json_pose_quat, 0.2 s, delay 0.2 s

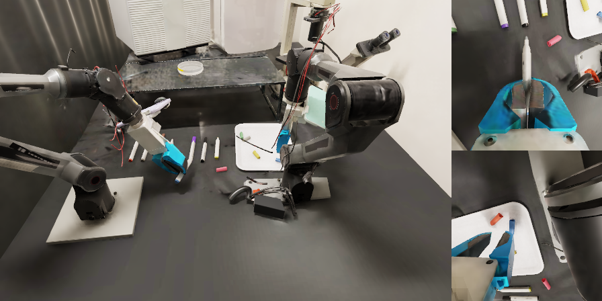R 143 -263 48, 16 0 -99, -86 49 -14, 26. L 71 47 53, 1 -51 -86, -32 -81 48, 10. Camera -499 -22 569, 78 -8 -62, -11 -99 -1
{"right": {"position": [0.143, -0.263, 0.048], "rotation": [0.068, -0.503, 0.861, -0.040], "gripper": 0.026}, "left": {"position": [0.071, 0.047, 0.053], "rotation": [0.261, 0.951, -0.158, 0.046], "gripper": 0.010}}

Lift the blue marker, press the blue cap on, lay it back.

{"right": {"position": [0.139, -0.261, 0.043], "rotation": [0.063, -0.508, 0.858, -0.031], "gripper": 0.027}, "left": {"position": [0.065, 0.040, 0.060], "rotation": [0.282, 0.944, -0.160, 0.054], "gripper": 0.000}}
